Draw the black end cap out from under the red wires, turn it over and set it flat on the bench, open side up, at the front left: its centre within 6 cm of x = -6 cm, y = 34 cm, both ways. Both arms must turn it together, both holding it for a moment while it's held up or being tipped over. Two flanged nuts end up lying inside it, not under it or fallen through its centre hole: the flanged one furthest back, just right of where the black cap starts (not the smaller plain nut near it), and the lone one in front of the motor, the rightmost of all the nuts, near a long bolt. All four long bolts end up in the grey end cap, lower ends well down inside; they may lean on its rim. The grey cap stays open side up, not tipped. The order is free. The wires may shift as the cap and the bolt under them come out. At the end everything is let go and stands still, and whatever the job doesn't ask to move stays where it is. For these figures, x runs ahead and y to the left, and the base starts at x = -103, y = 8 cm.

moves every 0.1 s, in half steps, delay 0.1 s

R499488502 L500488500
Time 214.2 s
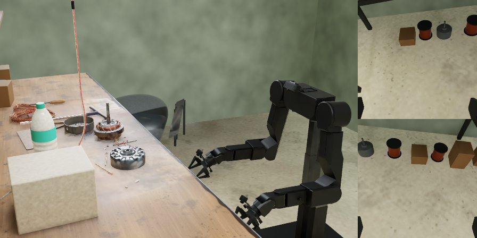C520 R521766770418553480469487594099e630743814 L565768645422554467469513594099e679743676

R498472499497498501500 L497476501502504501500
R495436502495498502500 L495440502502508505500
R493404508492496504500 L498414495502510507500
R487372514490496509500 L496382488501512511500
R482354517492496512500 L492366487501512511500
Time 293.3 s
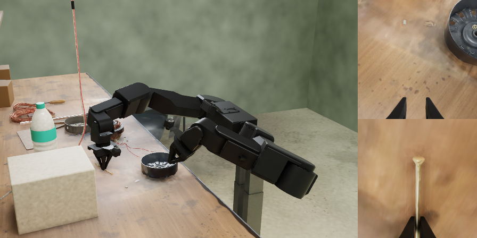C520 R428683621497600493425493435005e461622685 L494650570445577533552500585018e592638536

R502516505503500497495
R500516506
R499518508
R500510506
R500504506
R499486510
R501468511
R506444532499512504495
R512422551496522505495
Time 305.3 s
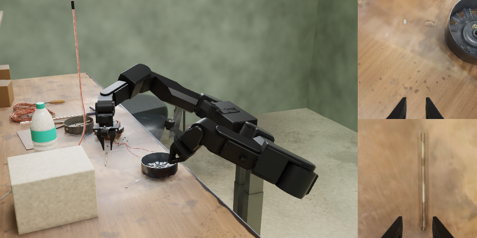C520 R428674647501599489400500492027e461610720 L494650570445577533552500585018e593638536

R493510483
R496514486501498498500
R496516486
R498518489
R499514489
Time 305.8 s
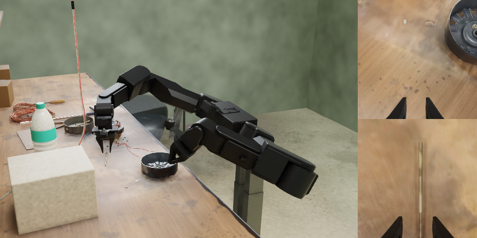C520 R428677645501599489400500491027e460611717 L494650570445577533552500585018e593638536

R499508491
R499508491
R499506491
R499506491
R498504493
R498504493
R498504493
R498504493
R498504493
R500504494
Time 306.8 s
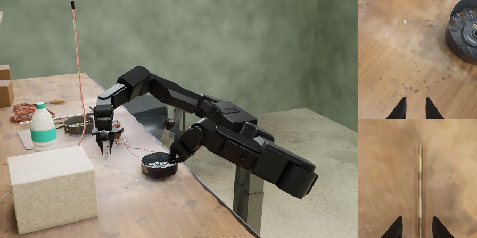C520 R428677644501599489400500490027e459612717 L494650570445577533552500585018e593638536

R499504496
R499502497
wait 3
R499506497
R499510496
R498518493
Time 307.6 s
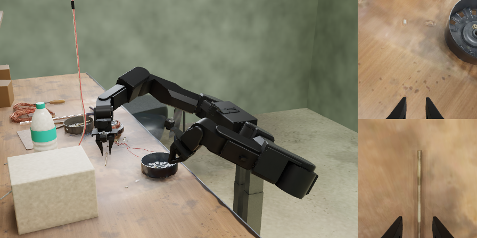C520 R428678643502599489400500490027e459613716 L494650570445577533552500585018e593638536

R496522492
R498520495
R499516497
R498510499
R500512500
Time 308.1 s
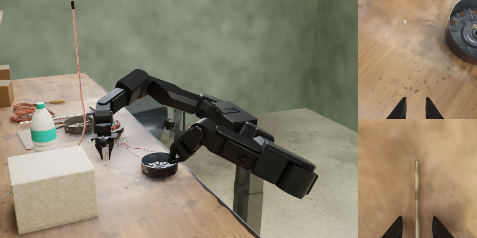C520 R427682642502599489400501490027e458615714 L494650570445577533552500585018e593638536

R500514500
R502514501
R502516501
R504518501
R504518501503498499472
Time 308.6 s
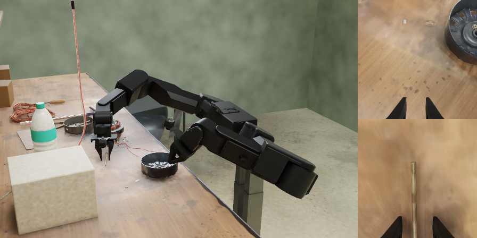C520 R427683642501599488400500491028e458615714 L494650570445577533552500585018e593638536

R505518504503498499472
R509512505503498499486e494512500
R509512505503498499495
R509512505503498497495
R509512505503498497495
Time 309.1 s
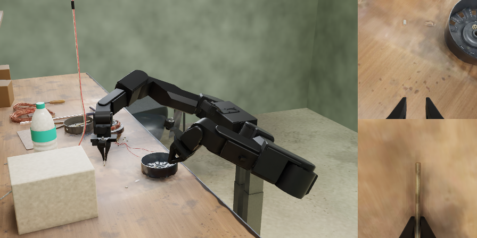C520 R426683641500599488400499491005e458616714 L494650570445577533552500585018e592638536

R509512505
R509512505
R509502505
R509490505
R507462517499504497495
R507434530496508499495
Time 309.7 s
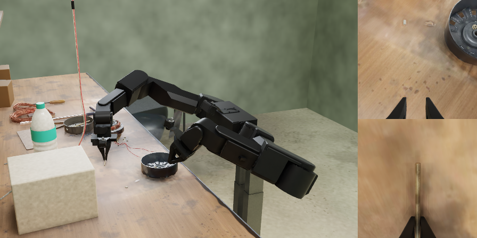C520 R427683642501600491400500491005e458615716 L494650570445577533552500585018e592638536

R504416563492516504495
R499414590489526507495
R501436594490524503495
R507454579494518500495
R508464568496516501495
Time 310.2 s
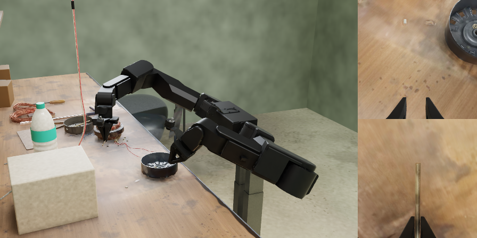C520 R425667660496599485401498512005e464607733 L494650570445577533552500585018e593638536

R508472543497510501495
R498468544496512501495
R487464550493516502495
R478454564492520504495
R486464546495514502495
